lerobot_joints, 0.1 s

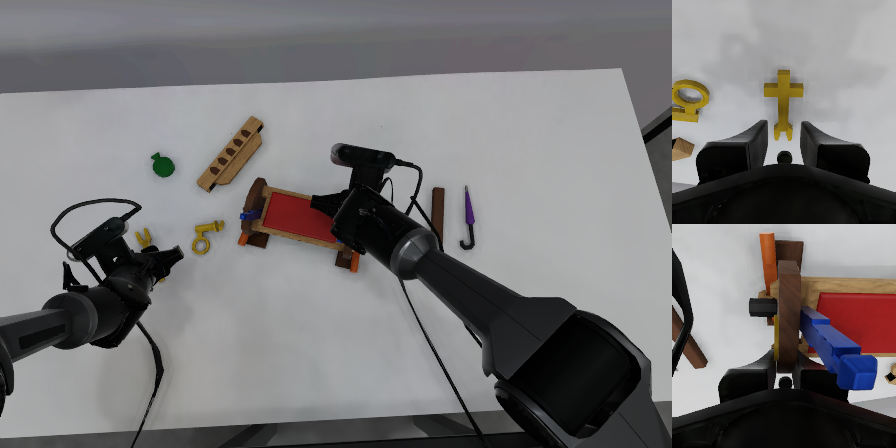R joints 34 134 -95 -21 44 66, 426 -25 95, 38 -4 -93, 23 97 5, 14. L joints -6 116 -38 -55 -22 26, 359 339 49, 48 24 -85, -45 89 -1, 28. Camera 177 18 774, 31 -1 -95, -3 -100 0
{"right_j1.pos": 33.6, "right_j2.pos": 134.1, "right_j3.pos": -95.5, "right_j4.pos": -21.4, "right_j5.pos": 43.6, "right_j6.pos": 65.5, "right_grip.pos": 14, "left_j1.pos": -5.7, "left_j2.pos": 116.5, "left_j3.pos": -38.5, "left_j4.pos": -55.3, "left_j5.pos": -22.0, "left_j6.pos": 26.4, "left_grip.pos": 28}

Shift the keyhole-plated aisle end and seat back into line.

{"right_j1.pos": 33.8, "right_j2.pos": 133.6, "right_j3.pos": -95.1, "right_j4.pos": -21.7, "right_j5.pos": 45.8, "right_j6.pos": 64.7, "right_grip.pos": 0, "left_j1.pos": -5.7, "left_j2.pos": 116.5, "left_j3.pos": -38.5, "left_j4.pos": -55.3, "left_j5.pos": -22.0, "left_j6.pos": 26.4, "left_grip.pos": 29}
